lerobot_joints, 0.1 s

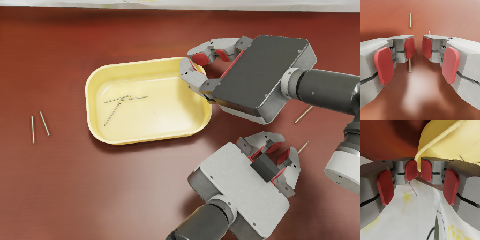R joints -45 114 -144 43 18 -45 7, 634 52 58, 47 52 -71, -74 67 0, 9. L joints -96 -114 159 -83 17 61 -21, 450 -129 27, 45 -60 -66, -80 -61 0, 21. Camera 313 112 769, 27 -5 -96, -6 -100 3
{"right_j1.pos": -44.7, "right_j2.pos": 114.2, "right_j3.pos": -144.3, "right_j4.pos": 43.4, "right_j5.pos": 17.6, "right_j6.pos": -44.6, "right_j7.pos": 7.3, "right_grip.pos": 9, "left_j1.pos": -96.3, "left_j2.pos": -114.0, "left_j3.pos": 159.1, "left_j4.pos": -82.7, "left_j5.pos": 17.4, "left_j6.pos": 61.1, "left_j7.pos": -21.2, "left_grip.pos": 20}

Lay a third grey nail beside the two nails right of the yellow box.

{"right_j1.pos": -44.7, "right_j2.pos": 114.2, "right_j3.pos": -144.3, "right_j4.pos": 43.4, "right_j5.pos": 17.6, "right_j6.pos": -44.6, "right_j7.pos": 7.3, "right_grip.pos": 9, "left_j1.pos": -90.9, "left_j2.pos": -112.0, "left_j3.pos": 159.2, "left_j4.pos": -86.7, "left_j5.pos": 22.7, "left_j6.pos": 58.0, "left_j7.pos": -20.6, "left_grip.pos": 20}
